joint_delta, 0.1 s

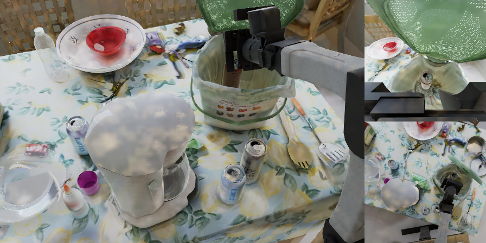R joints -23 106 79 -8 7 5, 463 -219 248, 70 -44 -57, -53 -85 0, 74. Camera 79 373 866, 45 -43 -79, -69 -72 0

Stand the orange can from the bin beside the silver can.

R496510511507502495499
